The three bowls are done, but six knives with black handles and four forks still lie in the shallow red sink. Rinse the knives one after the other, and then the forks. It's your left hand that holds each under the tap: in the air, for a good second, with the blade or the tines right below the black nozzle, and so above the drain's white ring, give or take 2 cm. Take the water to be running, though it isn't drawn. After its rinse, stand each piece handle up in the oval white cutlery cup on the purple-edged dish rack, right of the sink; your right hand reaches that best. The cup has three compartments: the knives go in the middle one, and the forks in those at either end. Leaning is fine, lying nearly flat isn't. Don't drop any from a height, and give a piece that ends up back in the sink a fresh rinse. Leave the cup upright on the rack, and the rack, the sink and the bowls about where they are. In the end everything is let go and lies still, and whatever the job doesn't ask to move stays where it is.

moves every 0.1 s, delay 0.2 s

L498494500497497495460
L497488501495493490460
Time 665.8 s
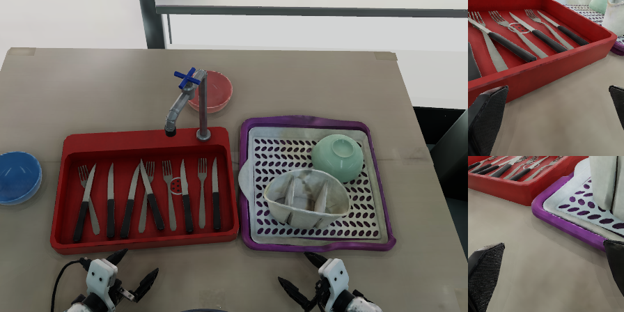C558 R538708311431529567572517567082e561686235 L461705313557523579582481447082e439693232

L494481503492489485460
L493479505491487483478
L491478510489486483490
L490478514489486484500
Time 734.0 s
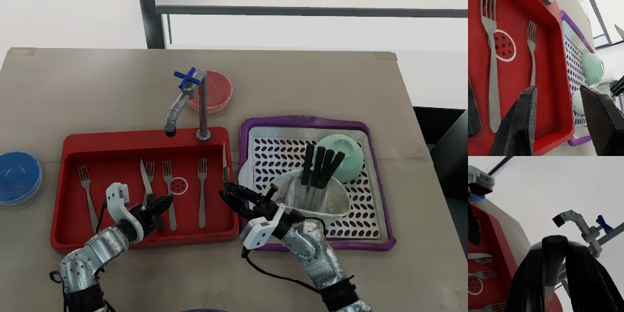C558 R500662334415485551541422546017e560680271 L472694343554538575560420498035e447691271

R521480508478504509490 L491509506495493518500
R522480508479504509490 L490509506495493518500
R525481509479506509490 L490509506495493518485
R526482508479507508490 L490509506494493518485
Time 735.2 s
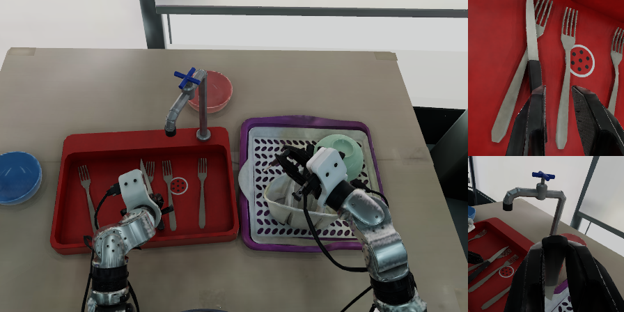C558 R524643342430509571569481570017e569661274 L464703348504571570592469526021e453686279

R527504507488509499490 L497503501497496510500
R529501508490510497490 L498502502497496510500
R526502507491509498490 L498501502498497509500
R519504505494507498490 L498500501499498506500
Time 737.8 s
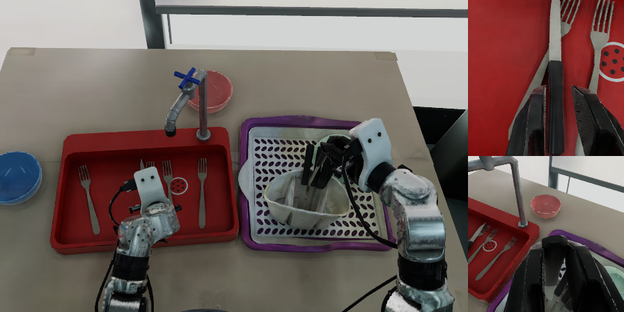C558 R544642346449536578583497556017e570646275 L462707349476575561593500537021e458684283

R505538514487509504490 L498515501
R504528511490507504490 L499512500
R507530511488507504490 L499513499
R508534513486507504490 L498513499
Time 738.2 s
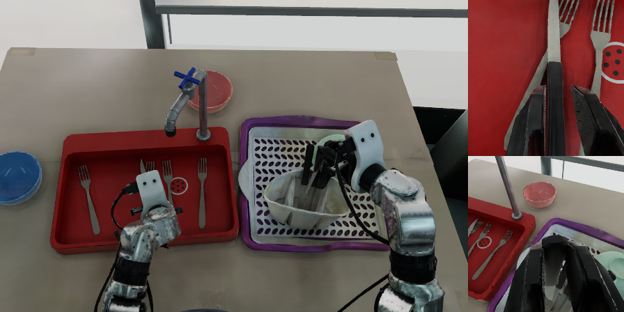C558 R546650350453541578587503550017e569649277 L462710349475572565593500536021e457685281

R508534514486506504490 L498513499
R510534514486506504490 L498513499
R510533515487506505490 L498513498
R509531514487505505490 L498513498
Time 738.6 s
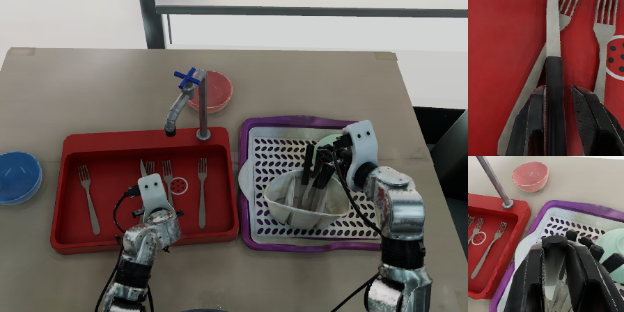C558 R548660354457550575590515541017e566650281 L462713349475572565594501535021e457686280

R509527511489504503490 L498512498
R507517506493502500490 L498508499
R504510502497501499490 L498505499
R501504500499500499522 L498504498499500500479
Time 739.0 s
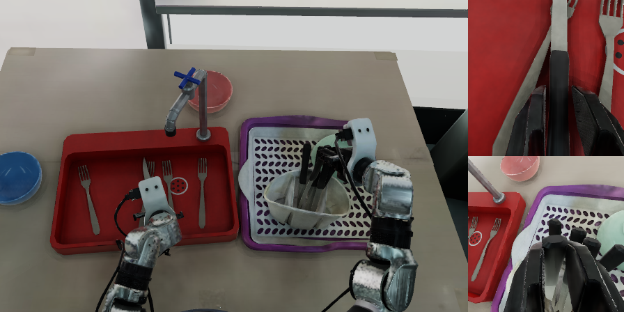C558 R551670359458558570591527532017e560647286 L462716349475572565593501535021e457687280

R497501501500499499522 L498504498499500500479
R497499501500499499518 L498503498499500500485
R497499501 L499504498499500500485
R497500500 L498503498499500500485
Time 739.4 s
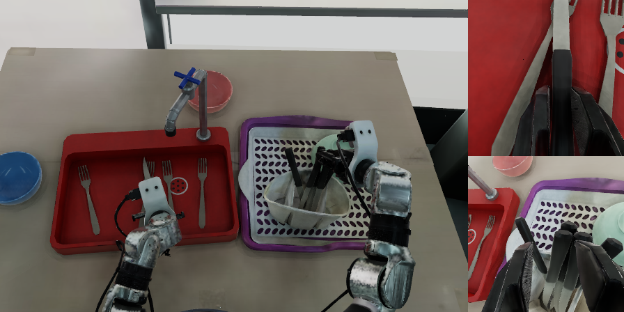C558 R553672359459559569591527530036e559647287 L462717349475572565594501535016e457687280

L498503498
L499503498
R500495492504497498500 L500495498500501494490
R500490483507494496500 L500486498501502488490
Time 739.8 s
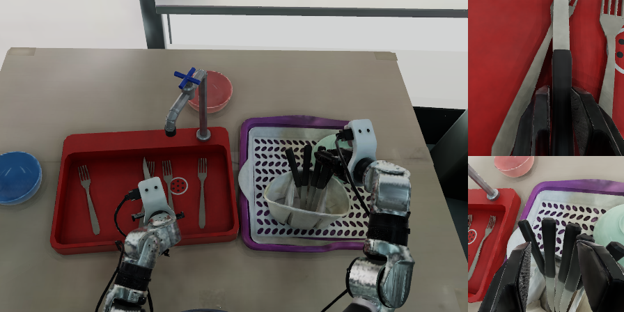C558 R552671359459559569591527531037e559647286 L462717349475572565594500535016e457687279

R495482477514490494500 L502477499503503481490
R487477477518488493500 L505471501505504478490
R482477479521488492500 L507470501506505476490
R479475482523488492500 L508471500506505476490
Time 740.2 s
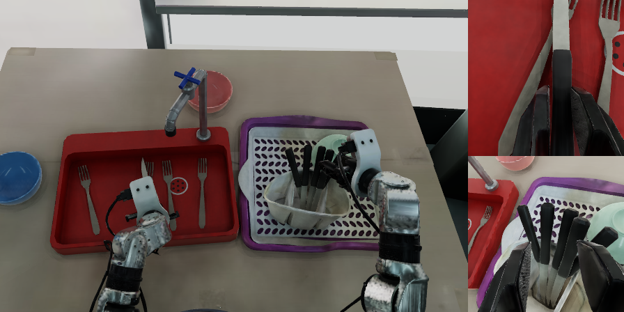C558 R553672353459558571591518538037e566652280 L461713348486574566594488533016e454687279

R479477484523489492500 L510472500507505476490
R481481485523490491500 L511473499507505476490
R480482487524491491500 L510475499508505477490
R481483488524491491500 L511477498508506477490
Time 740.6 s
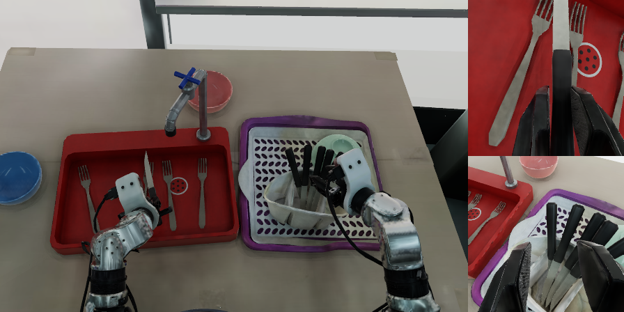C558 R547669346454547575585499553037e572658271 L463706348508571570589463528016e452688278

R481484489524492491500 L511479497508505477490
R481487490523492490500 L512480497509505477490
R480489490523493490500 L513480497509505477490
R481491491523493490500 L514479497510505477490
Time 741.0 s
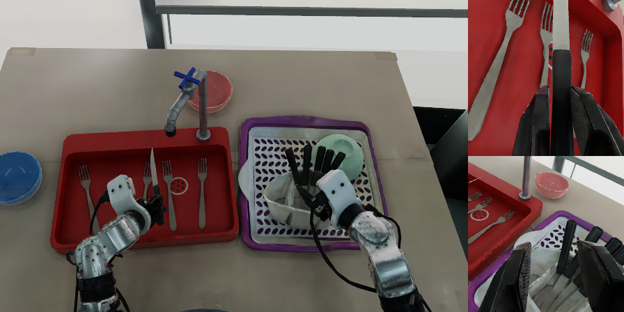C558 R539668341448534579577477560037e574664263 L466701346529561574577440520016e450689275

R481493491523493490500 L513478497510505477490
R481495491523493489500 L513478497511505477490
R480499490522493489500 L512478497512504477490
R479500490521493489500 L512478497512504477490
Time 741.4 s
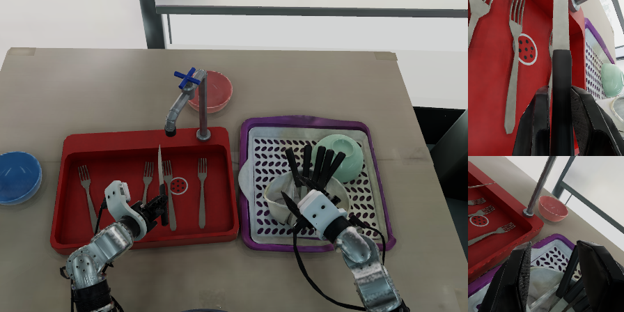C558 R531666337443519580567454558037e573669259 L470696345546545577561421510016e450691272

R479502491521492490500 L511477497512504477490
R479503491520492490500 L510477498512503478490
R480506491520492490500 L509479497511503478490
R480508492519493489500 L508480498511503479490
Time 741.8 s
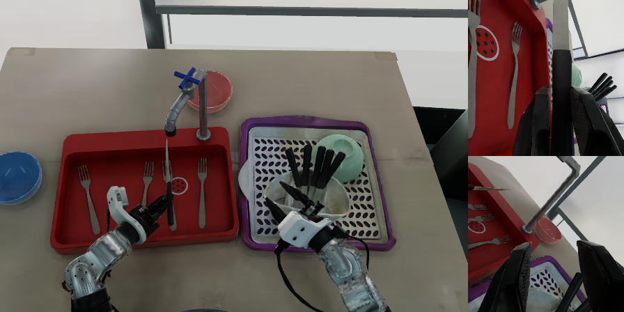C558 R523666334437506577555434550037e572673257 L474691343558522578539408497016e451694269

R480510492519492489500 L507481498511503480490
R479511493519492489500 L507482498510502482490
R479512494519491490500 L504487499507501488490
R478513494519491490500 L502492500504501494490
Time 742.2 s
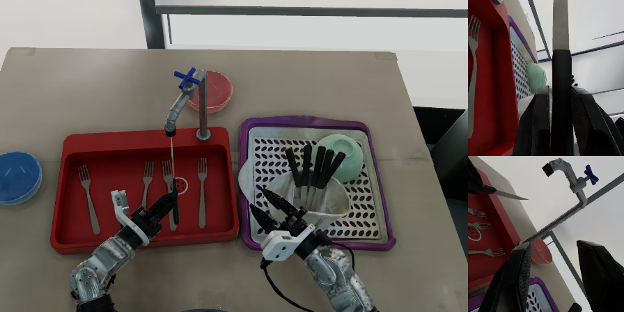C558 R515668331429496571542417538037e569677258 L477685342564498577516403484016e452695267

R479515494518490490500 L501495501
R479517494518490491500 L501496500
R479519496517489491500 L501495500
R478522497517489491500 L501495500
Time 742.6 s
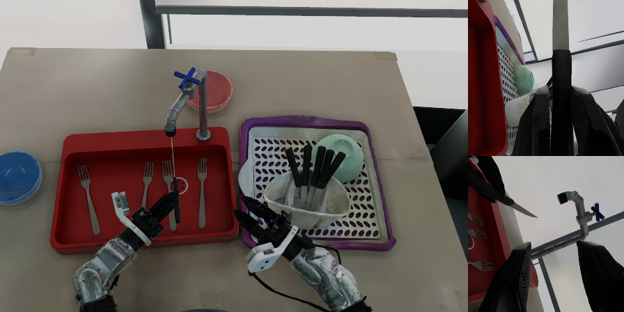C558 R507672330420489559528406520037e566680263 L478684342563491577509402481016e453695266

R477523498516489491500 L501495500
R476523499516489491500 L500496500
R472524500516489490500 L500496500
R469524501515489491500 L500497500
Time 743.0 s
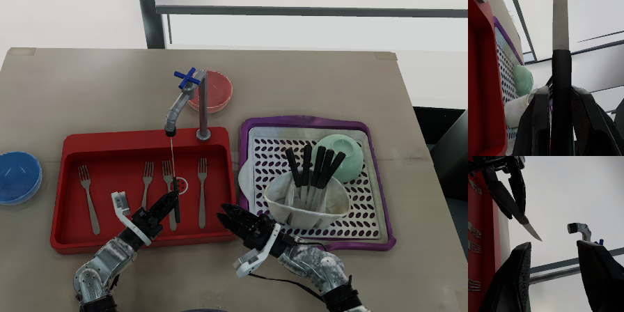C558 R498677329412485544517402501037e560681270 L478684342563490577509402480016e453695266

R479518501509493494500
R482514502506495495500
R483508503505497497500
R479505504505497498500
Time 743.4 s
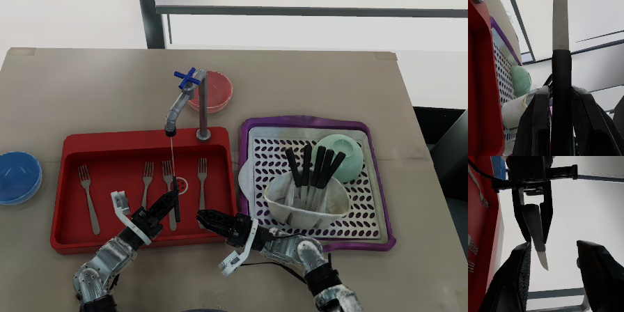C558 R488683329406487530509401486037e553680278 L478683342563489577508402480016e453695267

R484505505504498499500
R490503504
R492501504
R493499504
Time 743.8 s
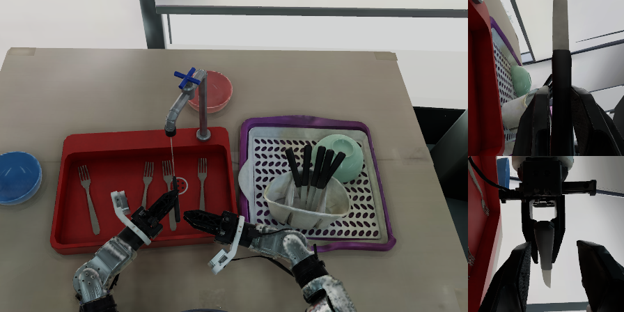C558 R481685330404489525506402480037e548679282 L478683342563489577508402480016e453695267

R492498504500501500500
R493499504
R493498504501500500500
R492498504
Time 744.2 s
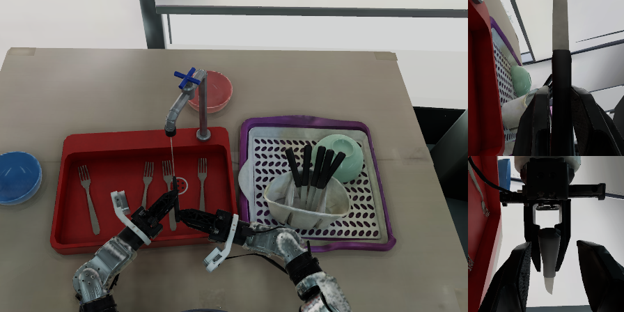C558 R478685330404489524506402480037e546679283 L478683342563489577508402480016e453695267

R494499503
R497499502
R500498502
R500497501500501502462
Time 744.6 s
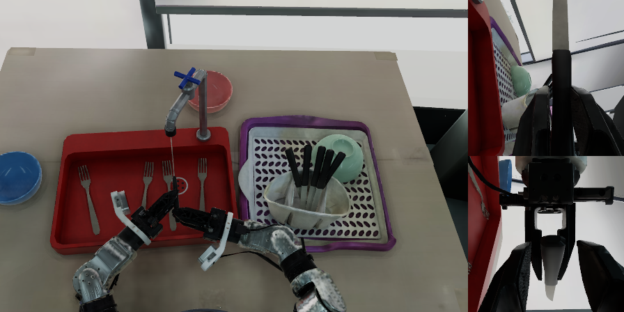C558 R476685331403490524505402479037e544678284 L478683342563489577508402480016e453695267

R500497501500501502462
R500496501500501502476
R500497501500500502484
R500497501500500502484
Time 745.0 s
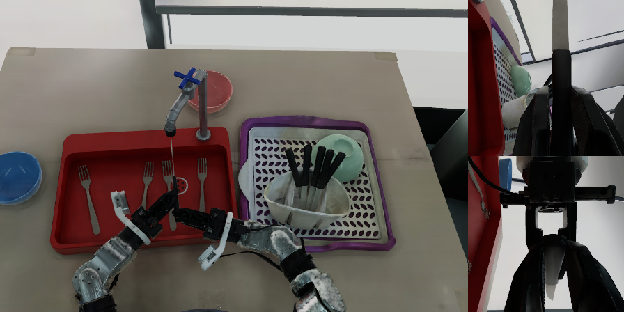C558 R476686331403490524505402479017e544678284 L478683342563489577508402480016e453695267

R500498500499500501484
R500497500
R500497500
R501498500
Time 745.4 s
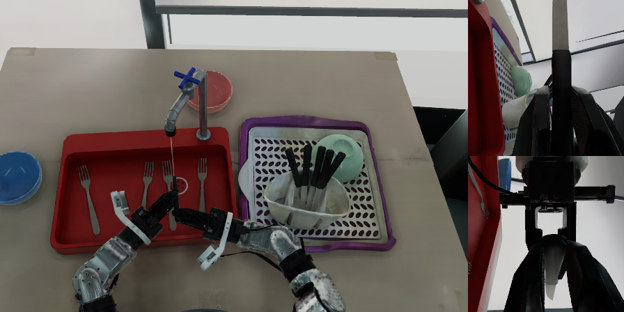C558 R476685331404490524505402479017e544678284 L477683342563489577508402480016e453695267

hold
hold
L501501500500500500521
L500501500500500500521
L500502500499500500516
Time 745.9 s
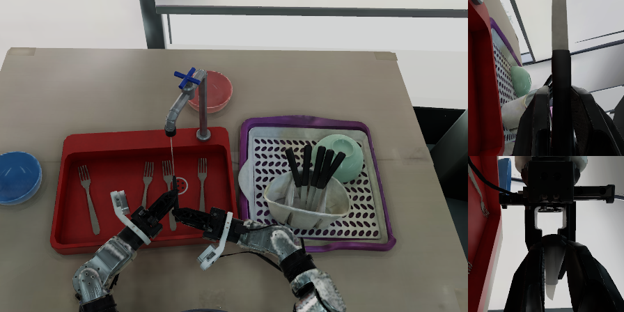C558 R476685331404490524506402480017e544678284 L478683342563489577508403479017e453695267

R500503501
R500503500
R500503500
R500503500
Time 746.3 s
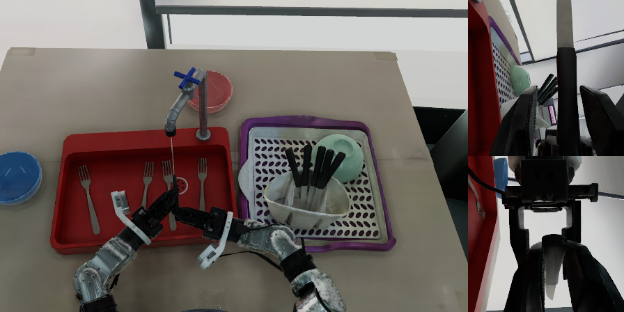C558 R476684331404488524507402480017e544678284 L478683342564489576508402479034e453695267

R508497500495502502490
R517490499490503505490
R525480498484504510490 L493503501499498505500
R526473498482504512490 L487506502497497510500
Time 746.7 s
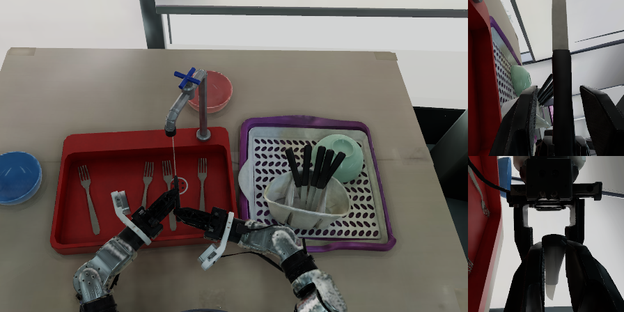C558 R476685331404490525505402481017e544678284 L478683342564489576508402480034e453695267

R526472499480504512490 L481509502496496515500
R525470500480504513490 L477510502495496516500
R524471501480505513490 L475509503495495517500
R524471502480505513490 L475508504495495517500
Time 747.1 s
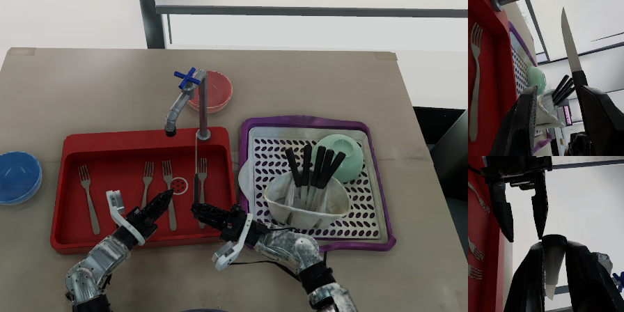C558 R487679331407488535515401504017e552681278 L473686343562501579521403485034e450694267

R524472503480505512490 L474507504495495516500
R523472503479505512490 L474508504495496517500
R522474504479505512490 L472509505495495517500
R522475504479504512490 L472511505495495517500
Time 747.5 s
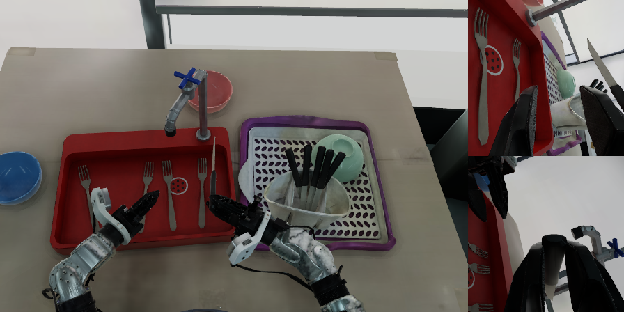C558 R495671332411486544527408526017e557681273 L465690344556519581541409493035e445692268

R521476504479504512490 L471512505494495518500
R522477504478505512490 L471512505494495518500
R521478504478505511490 L470511506494495518500
R520479505478504511490 L469511507494494518500
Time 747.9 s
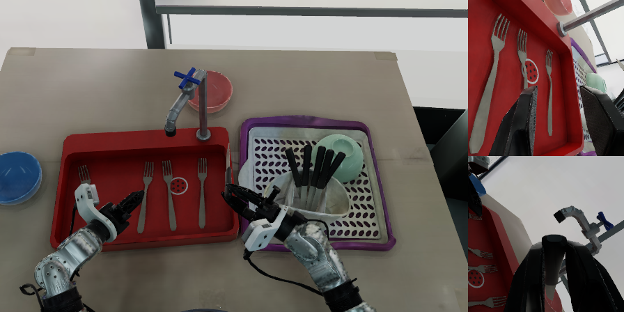C558 R502663334416488552540421546017e561679270 L456693345546535582559419501035e440689269

R521479506478505510490 L467511507493494518500
R522479506478505510490 L466511507493494518500
R524480506479506510490 L466511507493494518489
R525481506479506510490 L468511507493495518489
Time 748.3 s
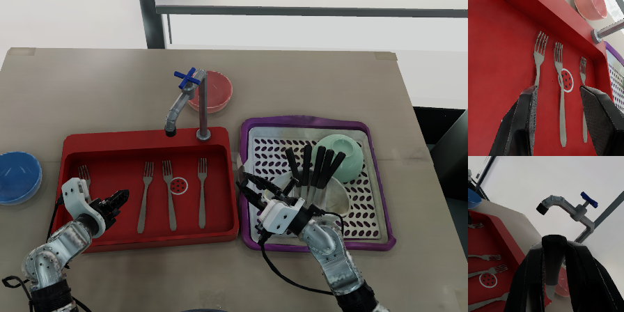C558 R508656335420492559551438560017e565676269 L447696347535547581572432509035e436685271

R528482506479508509490 L469509508494494518493
R530483507478508508490 L469509507494494518500
R533485508478510507490 L472509506494494518500
R537486510478511506490 L473508505494494519500
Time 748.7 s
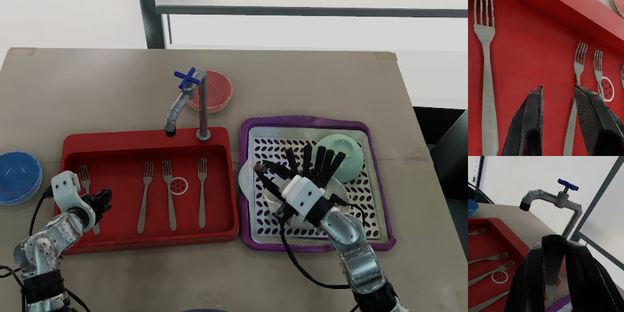C558 R517648338425501567562462569017e568669271 L436701349518562577585452519025e433679274

R542490511478513505490 L477508504494494519500
R543492511479513504490 L479507504494493518500
R531498508485510503490 L484503503497495513500
R528501507488509501490 L489502502497496511500
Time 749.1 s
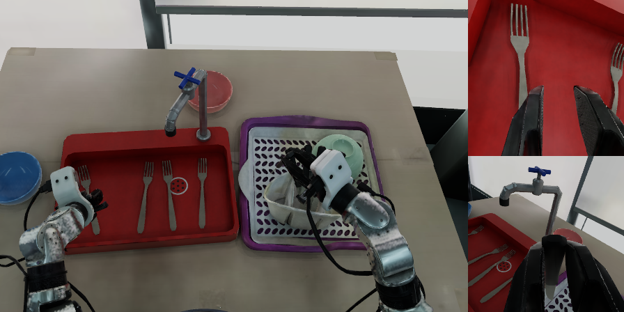C558 R528642341434514574571482568017e571659272 L430704350501570572592472527024e433676277

R526504507489508500490 L489501502498496510500
R528501507490509499490 L490500502498496510500
R525502506492508499490 L491499502499496509500
R518504504494506499490 L493498502499497506500
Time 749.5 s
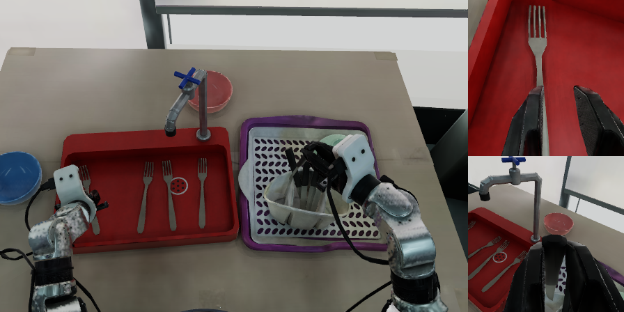C558 R536641343441523577578492562017e571653273 L427707351490573568594485531024e435676278

R516503504495505499490 L494497503500498505500
R515502504496505499490 L494497503500498505500
R516502504496505499490 L494497502500497506500
R516503504496505499490 L495497502500497506500
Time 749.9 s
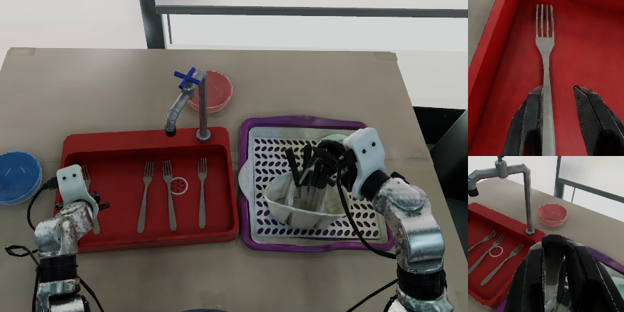C558 R541641344445529578581495559017e571649273 L426708351484574566594492533024e436676279

R515502504497505499490 L495496502500498506500
R515502504497505498490 L495495503500498506500
R513502503498505499490 L495495503501498505500
R510502502498504499490 L496496503501498503500
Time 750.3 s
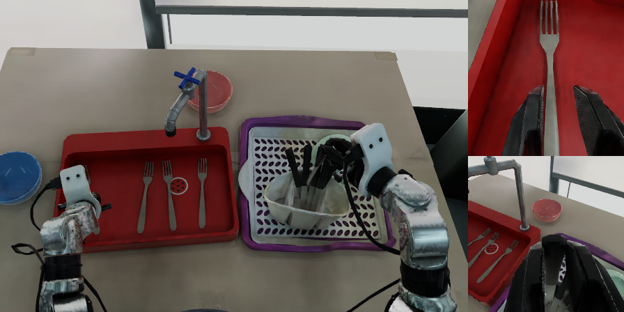C558 R544641345447532579582496557017e571647273 L426709350479574564594497534024e437676280

R507502501 L495495502
R507502501 L495496502
R507501501 L496495502
R507500501 L496495502
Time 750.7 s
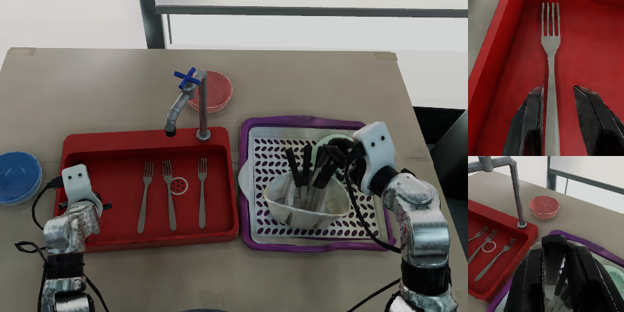C558 R545641345449534579583497555017e571647274 L426709351477574563594500535024e437676280

R504500501 L497495502
R503501501 L497496502
R501500500 L498497501
hold
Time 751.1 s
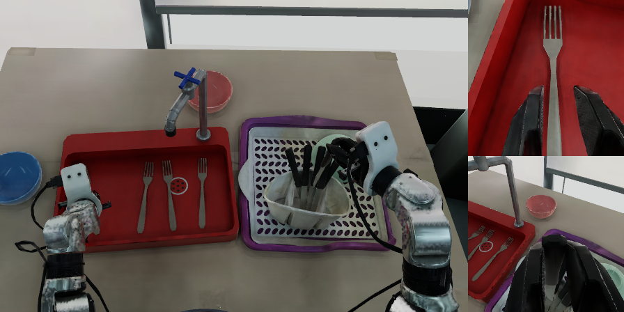C558 R547641346451534580584496553017e571646273 L425708351475573564594501535024e437676280

hold
hold
hold
R501510503497502501490 L499508499
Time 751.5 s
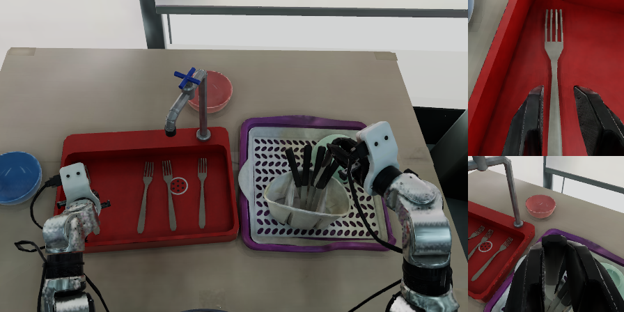C558 R547641346451535580585496553017e571647274 L425708351475573564593500536024e437676280

R502519507494505502490 L499515499500502500500
R503530511489507503490 L498522499
R505536514487509504490 L499526498
R505530511489507503490 L499519499
R506530512489507503490 L502516499
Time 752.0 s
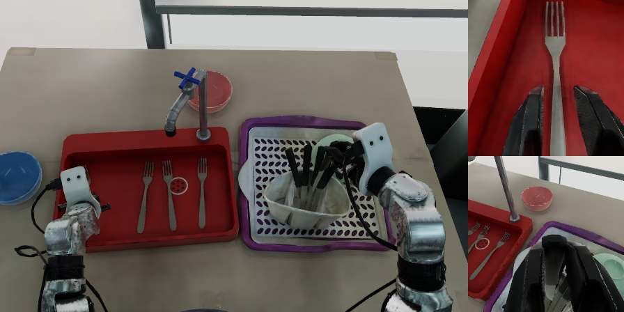C558 R548647347454539580587501549017e570648275 L424711351476572565594500535024e437677280

R508533514487507504490 L501513499
R506532514487506505490 L501512498
R509533514486506505490 L501509498
R510533515486506505490 L501507498
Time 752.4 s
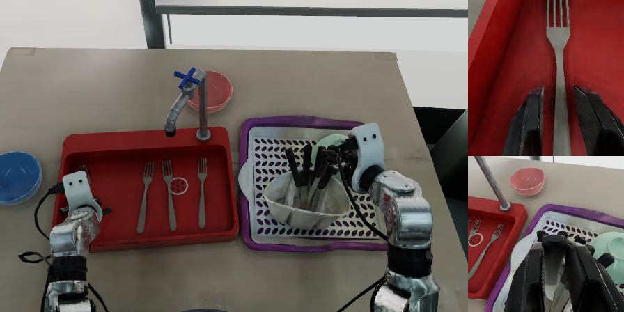C558 R550657352459548578591511541017e568650278 L424716351476572565594500535024e438678279

R509531514487505504490 L502505498
R509527511489504503490 L501505498
R506516506494502501522 L501505498499501500476
R504508503497501499522 L502505498499501500476
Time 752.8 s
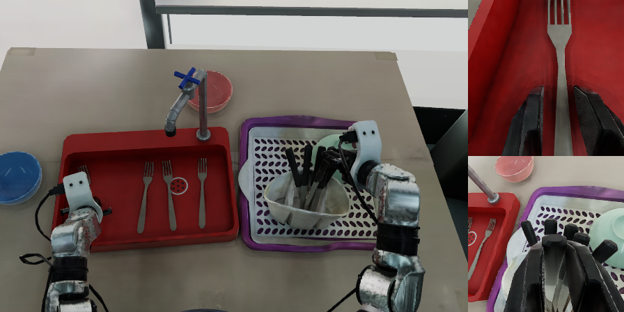C558 R553668357461558572592525530017e562648284 L424717351476572565594500535024e438678279

R500502501499499499518 L501504498499500500489
R497500501 L500503498499500500492
R495500501 L501503498499500500492
R495500501 L501503498499500500492
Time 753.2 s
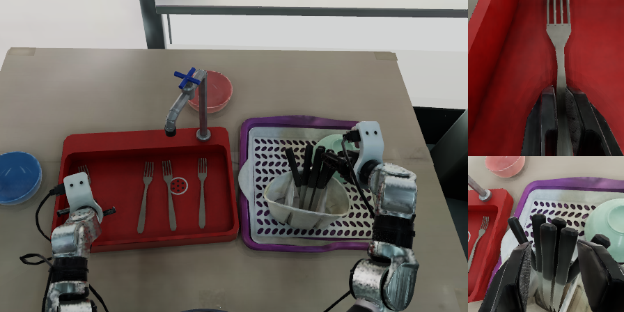C558 R556671358462560570593527527037e560647286 L424717351476572565594500534009e438678279

R496499501 L501503498
R497494492504496497500 L502495498501501494492
R498488484508494496500 L503486498502503488492
R493482477514490494500 L505478499504504481492
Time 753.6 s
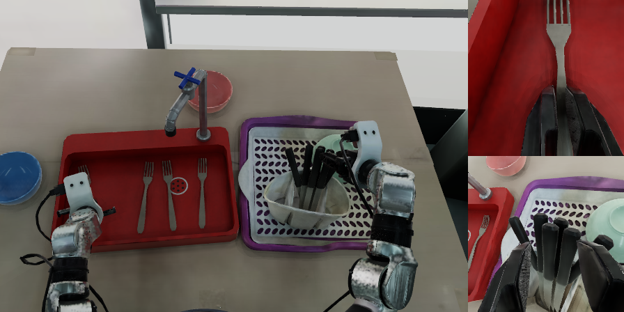C558 R555672358462561570593525528038e560647286 L424717351476572565594500534009e437678279

R486477477518488493500 L508471502507504478492
R481477478520487492500 L513467504510504477492
R479476481522488492500 L515466503510504477492
R479478484523489492500 L518469502510505478492
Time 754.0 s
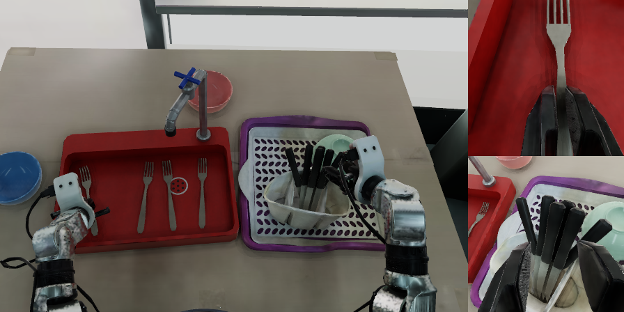C558 R555671350461556573591512539038e569653277 L425713350492574567593481531009e434677277

R480480485523490491500 L520470501510504478492
R480483487523491491500 L525472500510504477492
R481483488524491490500 L527471500510504477492
R481485489524492490500 L531473500510504477492
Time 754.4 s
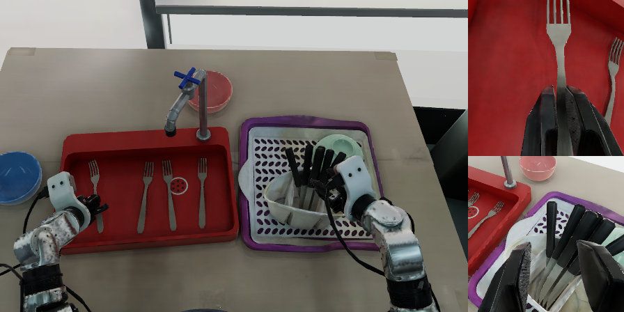C558 R547669344455544577585493553038e573659267 L432706349514567573587456524009e433677275

R481487489523492490500 L533475499511504478492
R480489490523492490500 L535475498511504478492
R481492491523493489500 L533474498511504478492
R481494491523493489500 L532472499512504478492
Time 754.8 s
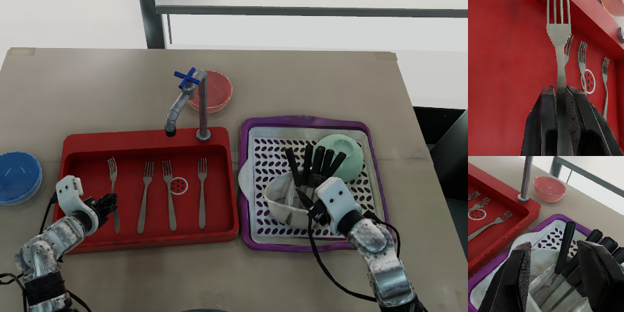C558 R540667339450532580577474558038e575664261 L442702348531557576575436517009e434681274

R480497490521493489500 L533474498512504478492
R479500490521493489500 L533473498512504478492
R479501490521493489500 L532472499512504478492
R479504490520492489500 L531472499512504479492
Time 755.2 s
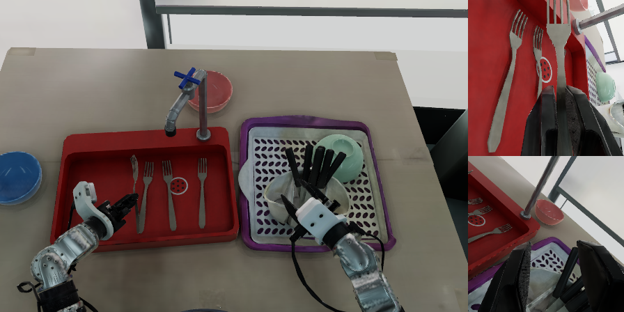C558 R531666336444515581566449555038e574669257 L456697346549537579555417506009e440687271

R479505491520492489500 L531473498512504479492
R479507491519492489500 L530472498512504479492
R480509492519493489500 L531472498512504478492
R480510492519492489500 L528474498511504480492
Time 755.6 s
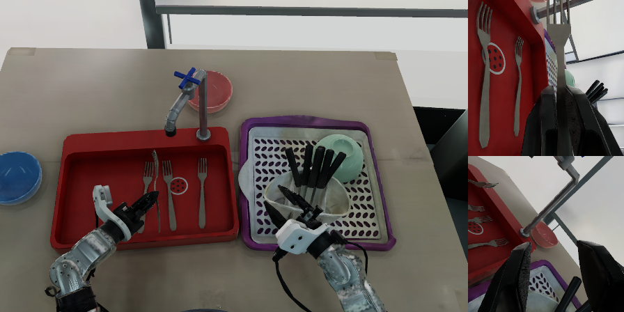C558 R522666332436502577553429546038e572674256 L468691345559515579533406494009e446692270

R479511493519491489500 L526476498510504483492
R479513494518491489500 L515483499507502490492
R478515494518491490500 L508489499505501495492
R479517495518490490500 L502492500503500499492
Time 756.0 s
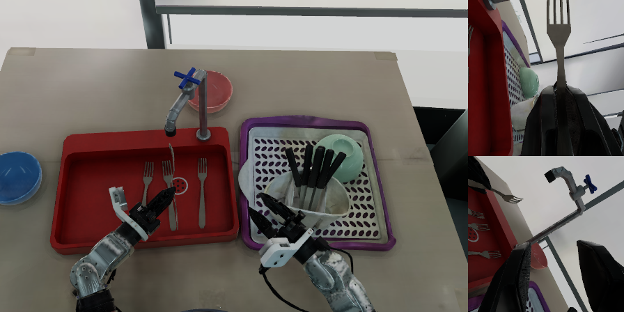C558 R514669330428493569540414532038e569677257 L477684345563494577511402483009e452694269

R478518495517490490500 L501493500
R479521496516489490500 L501494500
R479522497516489491500 L502494500
R477524498516489491500 L501494500
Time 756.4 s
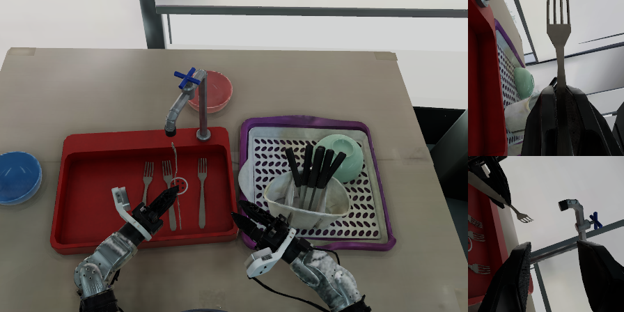C558 R507672328420487558527405517038e566680262 L478684345563491577509402482009e453694269

R476525499516489490500 L501495500
R471524500516489490500 L501496500
R469524502515489490500 L501497500
R479519501509493494500 L500498500
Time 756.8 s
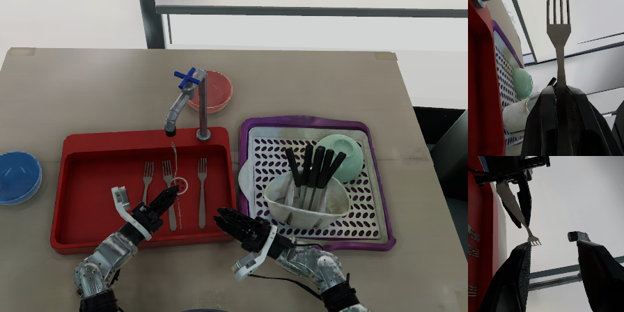C558 R496678328410485540515401496038e560681270 L478683345563490577509402481009e453694269

R482515503505495495500
R482509504504497497500
R480506505504497498500
R484507504504499498500
